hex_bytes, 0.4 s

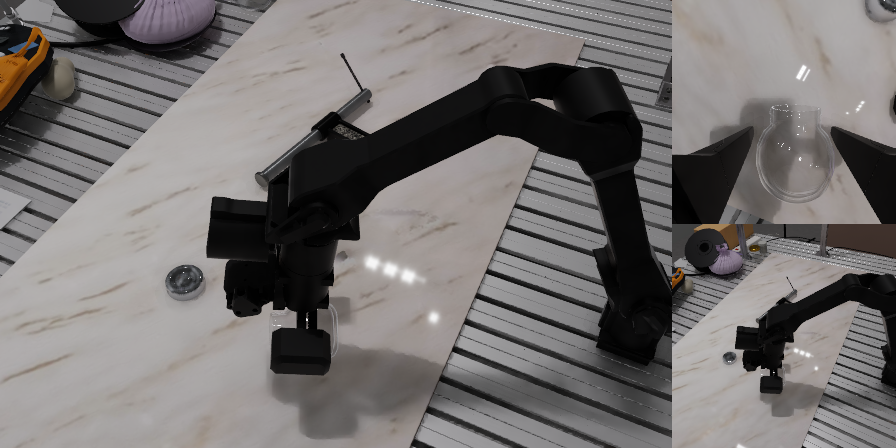R -74 697 453, -17 99 -1, -3 1 100, 86. Camera 737, -3 74 67, 100 4 0

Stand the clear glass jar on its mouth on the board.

7B27FB7FA7FD9797FE000
